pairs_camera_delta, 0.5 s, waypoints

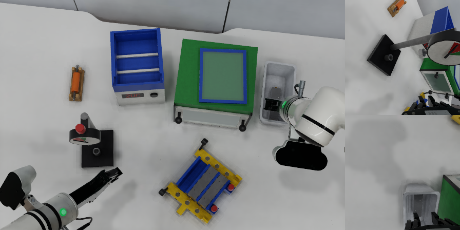R 247 -23 987, 6 -9 99, -99 -13 5, 27. L -123 127 909, 54 -31 78, 52 -60 -60, 11. Camera 1025, 0 -32 -95

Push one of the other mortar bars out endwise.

R: position x=+0 y=+0 z=+0 grip=-1 | L: position x=+79 y=+40 z=+12 rotation rx=-38.3 ry=-7.1 rz=-38.9 grip=-11
